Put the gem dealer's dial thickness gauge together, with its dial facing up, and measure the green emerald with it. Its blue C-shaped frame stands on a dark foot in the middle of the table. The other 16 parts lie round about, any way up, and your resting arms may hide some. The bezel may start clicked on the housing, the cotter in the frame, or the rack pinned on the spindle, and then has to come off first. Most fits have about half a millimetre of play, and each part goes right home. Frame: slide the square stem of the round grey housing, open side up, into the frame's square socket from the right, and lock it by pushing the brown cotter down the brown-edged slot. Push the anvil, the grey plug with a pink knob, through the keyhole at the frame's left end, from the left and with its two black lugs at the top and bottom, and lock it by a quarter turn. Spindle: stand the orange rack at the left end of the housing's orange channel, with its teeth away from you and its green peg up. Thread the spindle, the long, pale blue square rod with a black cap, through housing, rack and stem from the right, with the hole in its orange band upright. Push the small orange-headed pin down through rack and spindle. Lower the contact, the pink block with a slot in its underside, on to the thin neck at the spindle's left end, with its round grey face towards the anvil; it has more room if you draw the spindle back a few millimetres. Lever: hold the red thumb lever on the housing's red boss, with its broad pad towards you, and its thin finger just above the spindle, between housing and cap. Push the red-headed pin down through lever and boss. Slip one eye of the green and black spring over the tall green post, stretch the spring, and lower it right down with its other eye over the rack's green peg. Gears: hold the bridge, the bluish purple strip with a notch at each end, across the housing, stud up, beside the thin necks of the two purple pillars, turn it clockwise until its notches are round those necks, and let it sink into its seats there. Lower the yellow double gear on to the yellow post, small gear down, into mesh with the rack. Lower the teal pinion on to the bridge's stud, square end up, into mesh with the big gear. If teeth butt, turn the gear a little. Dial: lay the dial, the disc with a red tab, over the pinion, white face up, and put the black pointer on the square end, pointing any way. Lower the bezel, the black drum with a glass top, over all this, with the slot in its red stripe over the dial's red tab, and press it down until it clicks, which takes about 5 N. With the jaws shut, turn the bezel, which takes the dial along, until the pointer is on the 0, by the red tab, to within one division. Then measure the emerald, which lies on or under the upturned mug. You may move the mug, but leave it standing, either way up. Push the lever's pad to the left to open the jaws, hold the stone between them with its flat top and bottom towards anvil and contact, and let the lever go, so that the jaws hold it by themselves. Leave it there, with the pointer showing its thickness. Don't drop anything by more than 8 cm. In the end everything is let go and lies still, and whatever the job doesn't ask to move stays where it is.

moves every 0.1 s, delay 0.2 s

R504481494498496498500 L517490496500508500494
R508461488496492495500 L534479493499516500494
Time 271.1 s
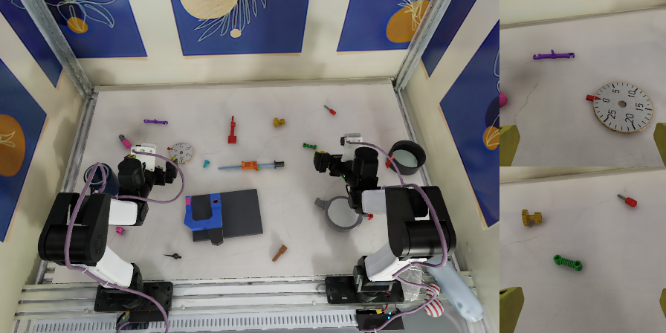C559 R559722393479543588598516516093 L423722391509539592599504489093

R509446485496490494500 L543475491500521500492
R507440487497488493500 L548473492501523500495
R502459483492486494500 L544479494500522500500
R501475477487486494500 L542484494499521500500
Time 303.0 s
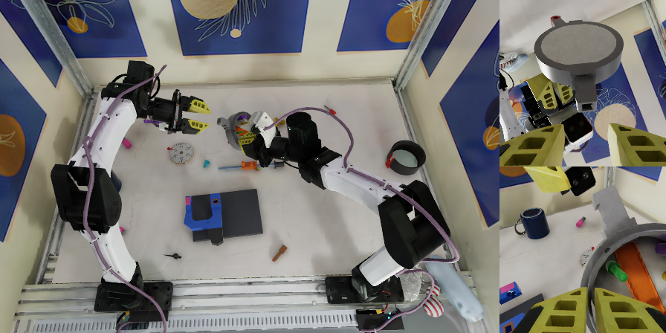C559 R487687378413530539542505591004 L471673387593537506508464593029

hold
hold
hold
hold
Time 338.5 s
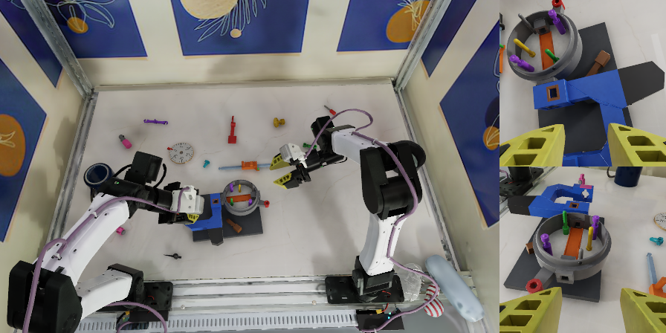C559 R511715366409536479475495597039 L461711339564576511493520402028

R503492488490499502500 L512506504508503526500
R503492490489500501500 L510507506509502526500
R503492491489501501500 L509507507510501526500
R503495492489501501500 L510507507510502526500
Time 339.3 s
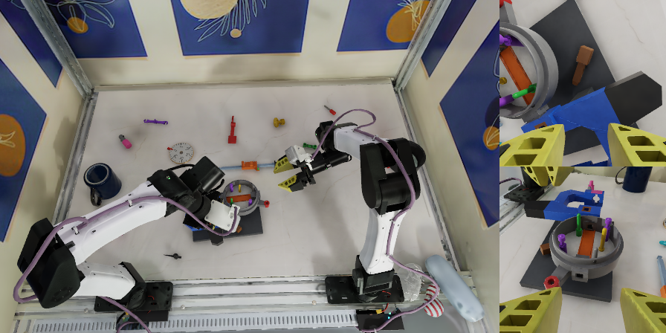C559 R512714362409532475472497596039 L472714335528595512465522409028

L510507505512504526500
L510508504512504526500
L509508504512504526500
L509508504513505526500
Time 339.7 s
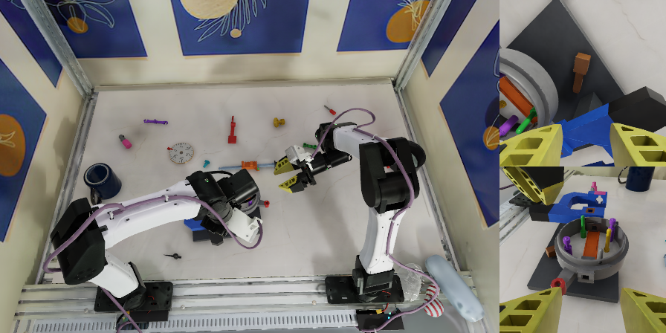C559 R513713361409531473472502596039 L479718333504598518451517415032

L509508503513506526500
L507509503512506526500
L505508503512506525500
L501506504511504521500
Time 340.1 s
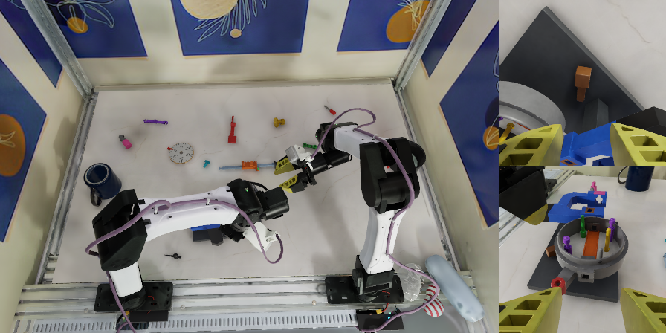C559 R513713361409531473472502596039 L486722332483595525440511420032

L499504504510504518500
L497503504509503515500
L498503504508503514500
L498504503507503513500
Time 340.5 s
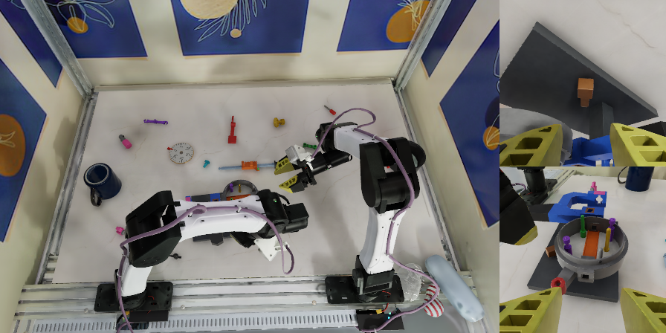C559 R513713361409531473472502596039 L488725332470590531435505424032

L499505502507504513500
L500505502507504513500
L499503502507504512500
L497501503506503509500
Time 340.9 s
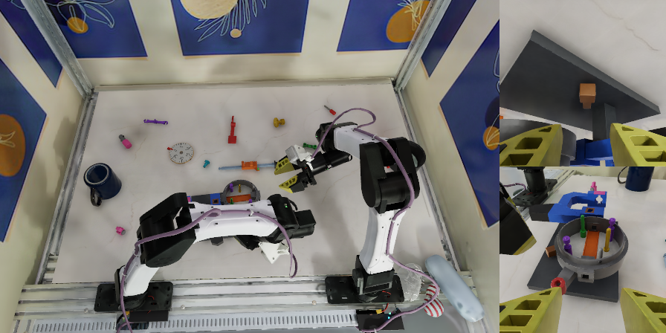C559 R513713361409531473472502596039 L490727331464587534434502425032

L494498504506502508500
L494498504505502507500
L495498504505502506500
L495498504505502506500
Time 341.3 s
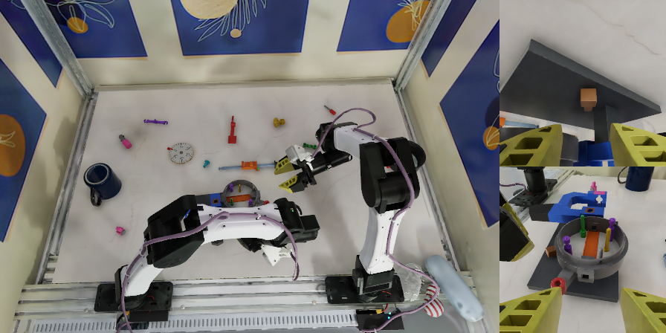C559 R513713361409531473472502596039 L491728331461585536432500426032

L496499503504502505500
L497500502503501504500
L499500501
hold
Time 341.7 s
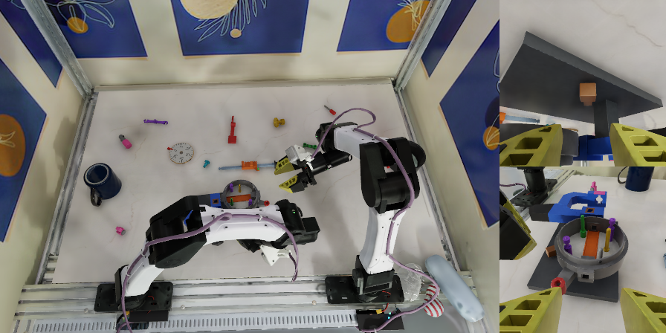C559 R513713361409531473472502596039 L490728332458582539431499427032

hold
hold
hold
L499506503500500499500
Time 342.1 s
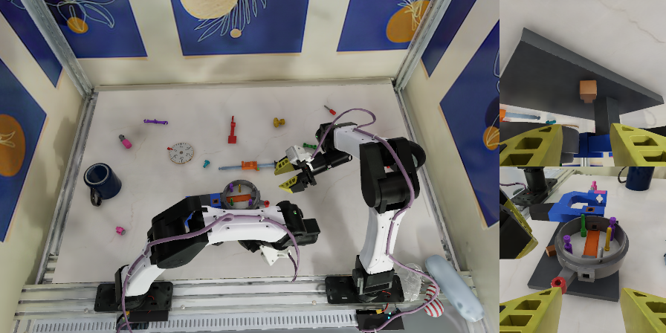C559 R513714361409532473472502596039 L489727332456580541431499427032

L498512506501500498500
L494517508
L490521509
L491519509
L494515510500500497500
L497512511500500496500
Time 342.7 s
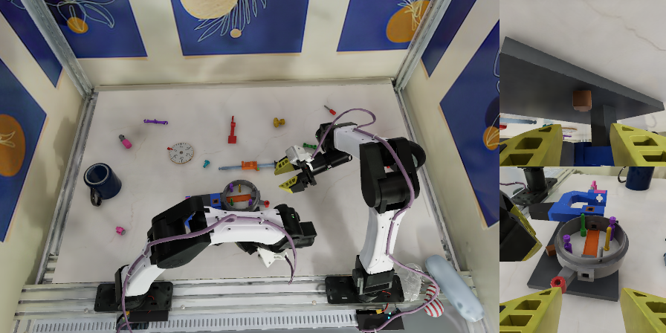C559 R513714361409532473472502596039 L487732332455579541431499428032

L498511510500501496500
L498511509500501497500
L498510508
L499508508
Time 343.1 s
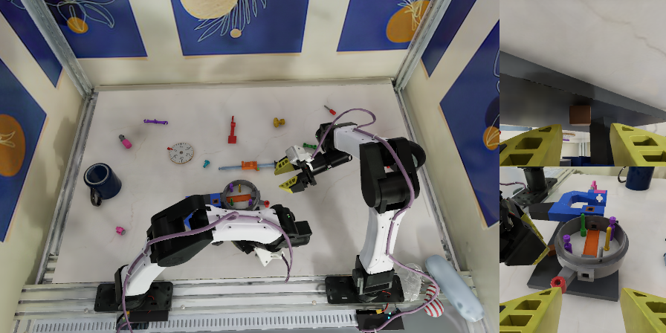C559 R513714361409532473472502596039 L485735334455579541432499427032

L496509507
L494510507499501499500
L494509506
L496506506
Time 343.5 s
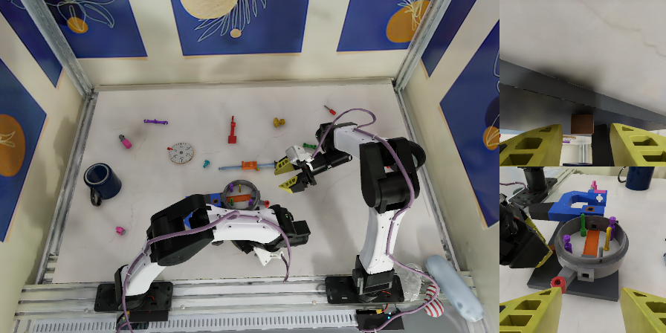C559 R513714361409532473472502596039 L485737334456580541432500427032

L498504505
L498504505
L498503505
L498503505
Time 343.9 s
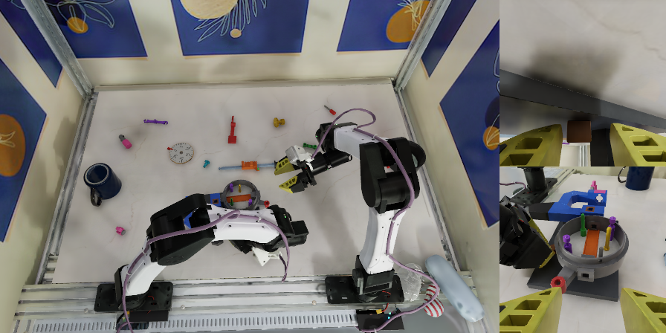C559 R513714361409532473472502596039 L484738335456580541432499427032

L498502504
L500502502
hold
L502502500
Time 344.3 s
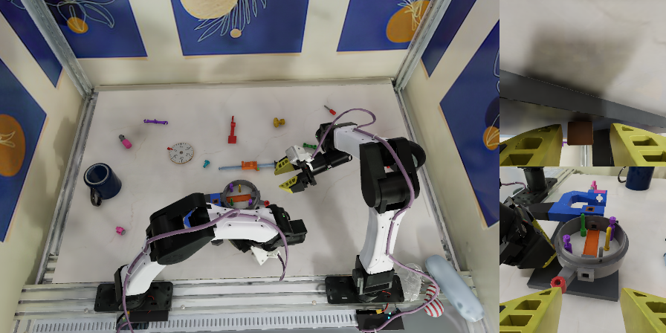C559 R513714361409532473472502596039 L483739336455579542431499428032

L502501500
L502501500
L502501499
L502501499
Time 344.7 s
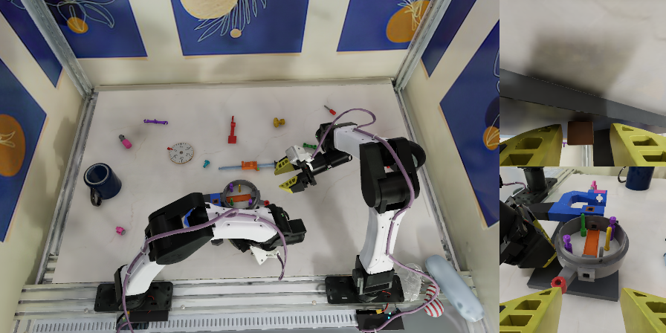C559 R513714361409532473472502596039 L483739336456579542430499429032

L502501499
L501501500
L501501500
hold
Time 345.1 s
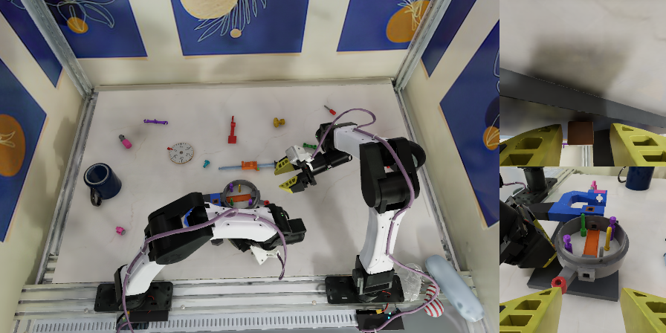C559 R513714361409532473472502596039 L483739336456580542430499428032

hold
hold
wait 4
L501501500500499500468
L501501500500499500468
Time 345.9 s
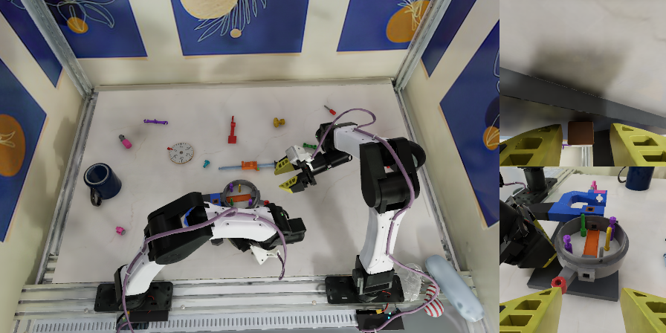C559 R513714361409532473472502596039 L483739336457580541430499428032

L501501499500500500485
L501501499500500501485
L501501499500500501485
L506485494501499500490
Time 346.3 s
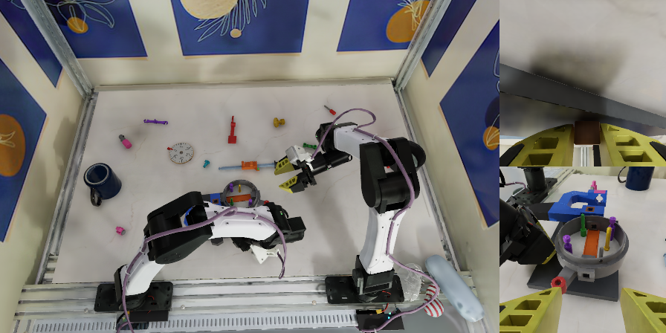C559 R513714361409532473472502596039 L483739336457580541431500428015

L511469489
L510456490503494495490
L500446492505489494490
L488447493506486493490
L484448496507483492490
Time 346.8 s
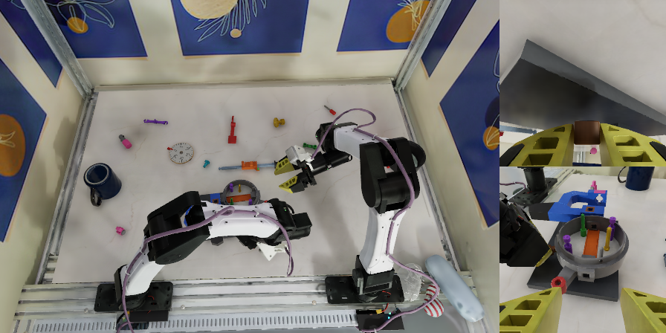C559 R513714361409532473472502596039 L488735336461583540434505425015

L484453499508482490490
L484458501508481489490
L483462503508481489490
L482464504509480488490
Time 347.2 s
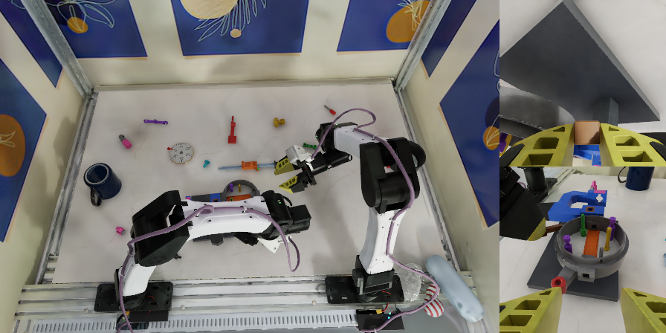C559 R513714361409532473472502596039 L488724336466586539451519415015

L482467502509480489490
L481470501508480489490
L481473501508480489490
L481475502508480489490
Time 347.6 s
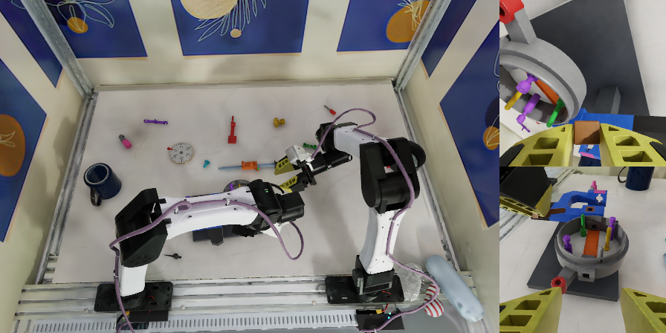C559 R513714361409532473472502596039 L487717338474588539474532409015

L482476503509480488490
L484477503510480487490
L486478504510480486490
L488478505511480485490
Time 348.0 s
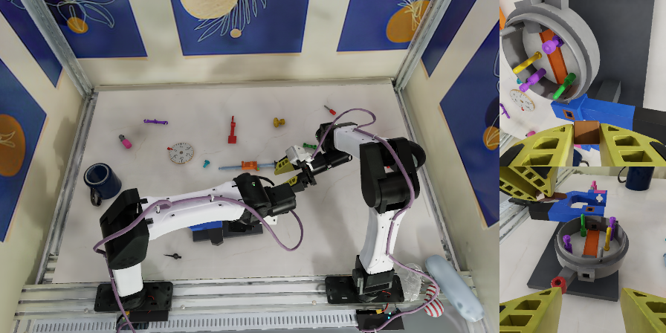C559 R513714361409532473472502596039 L483712339477589540497540408015

L489479506511480484490
L489480506511480484490
L490480507511479484490
L490480508512479484490
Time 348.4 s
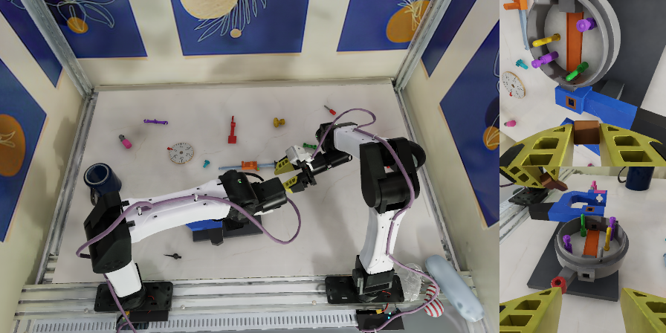C559 R513714361409532473472502596039 L481708340483589542522545413015

L490481508512479484490
L489481509513479484490
L489481510513479484490
L489481511514478484490
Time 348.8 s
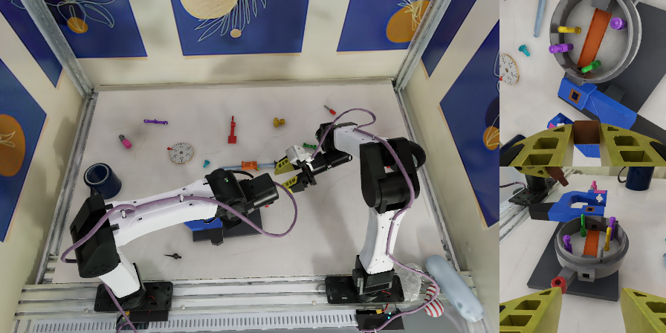C559 R513714361409532473472502596039 L479706342488589544546544423015

L489481512514478484490
L489482512515478484490
L489482512515478484490
L489482512515477484490
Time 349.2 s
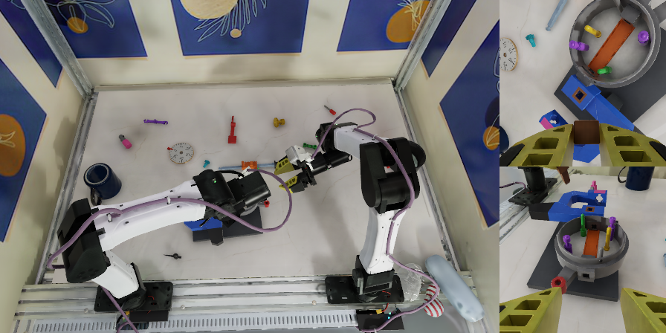C559 R513714361409532473472502596039 L477704343493587548567540438015

L490483513515477483490
L489484514516477483490
L489485513516477483490
L489484514516477483490
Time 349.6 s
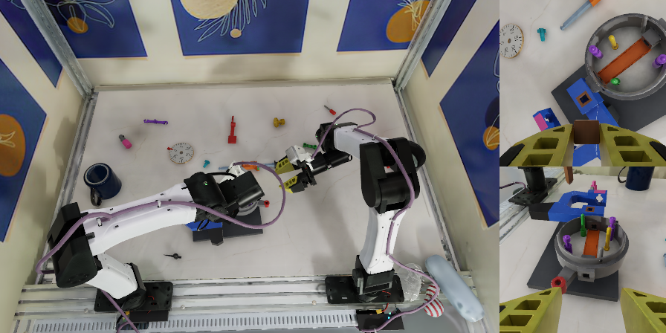C559 R513714361409532473472502596039 L475703345495584554584532456015

L490485514516477483490
L489487514516477483490
L489490514516476483490
L489493514516476483490
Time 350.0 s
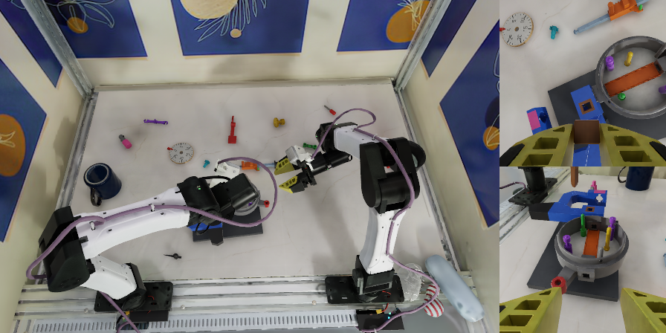C559 R513714361409532473472502596039 L473704347496580560595521478015

L491494513515481486490
L492494511513485490490
L494492510512489492490
L495490509511491494490
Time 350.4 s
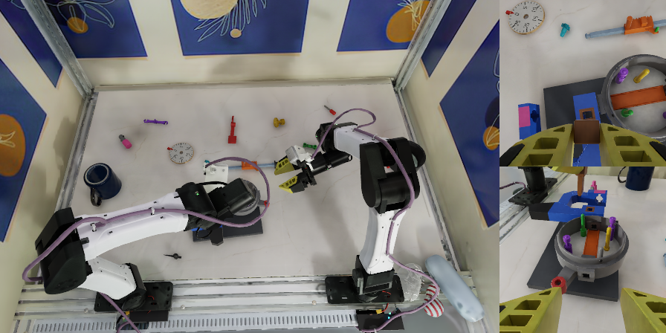C559 R513714361409532473472502596039 L471707349495577564600509498015

L494492508510493496490
L493492508510493496490
L493492508509494497490
L494489507509495498490
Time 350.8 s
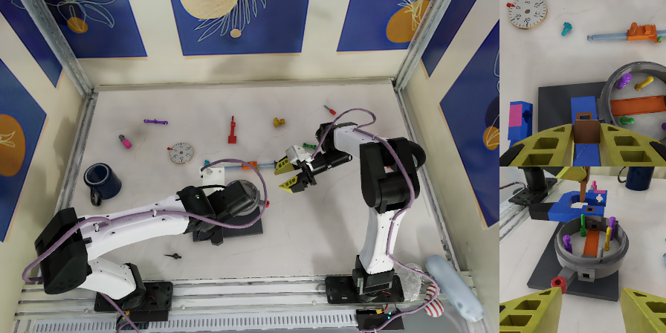C559 R513714361409532473472502596039 L471709350495575566600503504015

L495485507509496499490
L495485506508497500490
L494485505508497501490
L494485505508498501490
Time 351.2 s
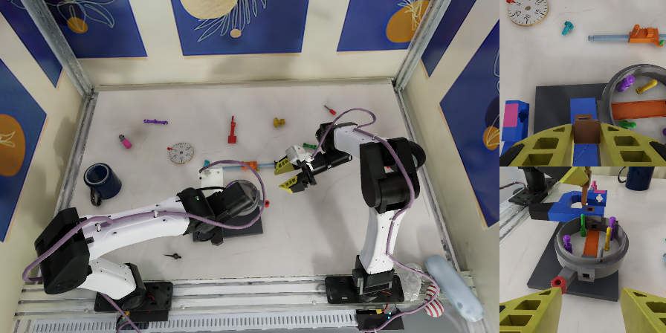C559 R513714361409532473472502596039 L471711350495574567600500507015

L495487504507498501490
L496490503505499501490
L497495502503499502490
L498499501
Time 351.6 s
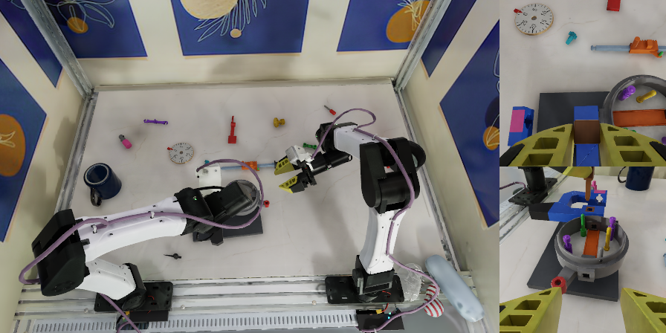C559 R513714361409532473472502596039 L470708352494571570600499510015

hold
hold
L501501499
L501501499
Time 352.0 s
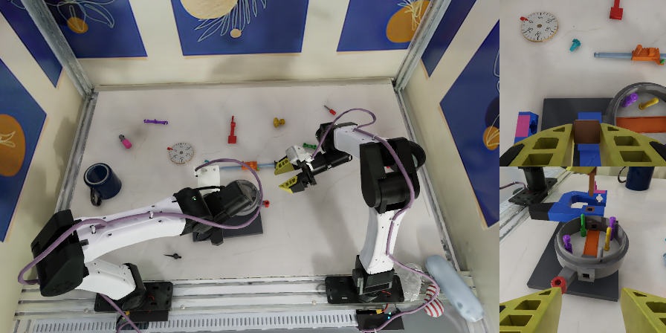C559 R513714361409532473472502596039 L469707352493569572599499511015

L501501499
hold
hold
hold
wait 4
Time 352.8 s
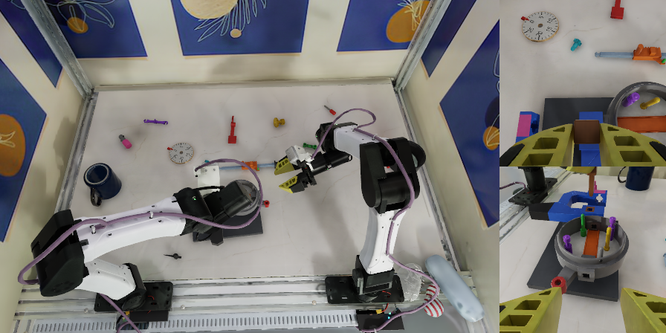C559 R513714361409532473472502596039 L469707352492569572599500511015

L507502500502501497490
L510503501504502495490
L511504502505502494490
L506508502504501496490
L501509502503500498490
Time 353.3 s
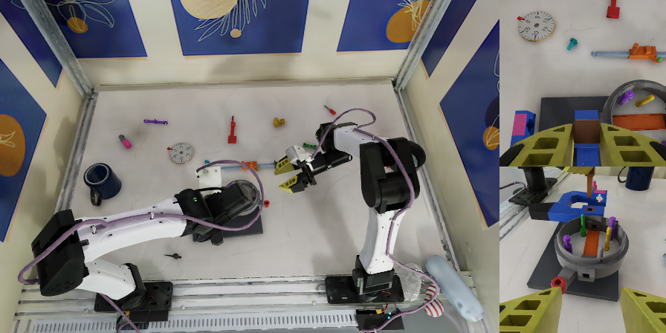C559 R513714361409532473472502596039 L470707352494569573600498509015

L499509501502500500490
L498510501
L497510500
L498509501
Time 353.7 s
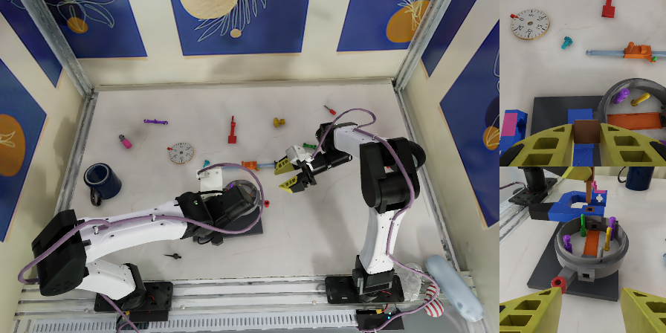C559 R513714361409532473472502596039 L471709352496568573600496509015

L498507501
L499505502
L499505501
L499505501
